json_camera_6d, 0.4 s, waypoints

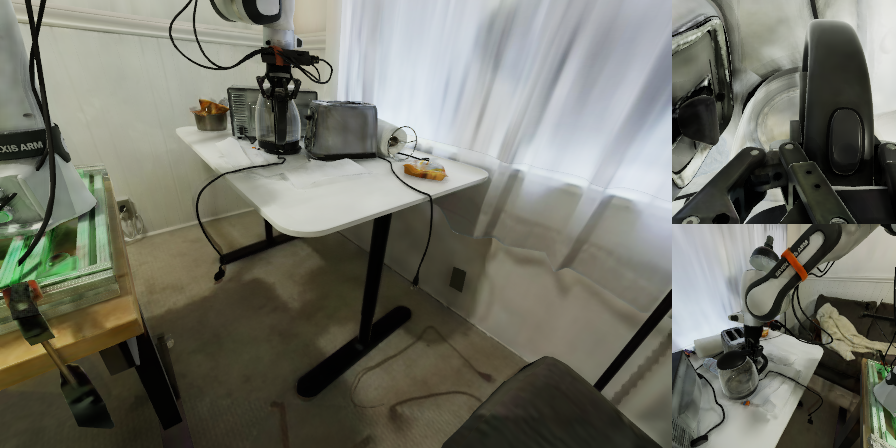R -187 -381 895, -12 78 61, -94 11 -32, 42. Camera 273, 5 -87 -49
{"arm": {"position": [-0.187, -0.381, 0.895], "rotation": [0.316, 0.613, -0.725, -0.942, 0.107, -0.319], "gripper": 0.042}}

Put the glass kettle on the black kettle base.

{"arm": {"position": [-0.186, -0.377, 0.905], "rotation": [0.322, 0.621, -0.714, -0.939, 0.115, -0.323], "gripper": 0.001}}
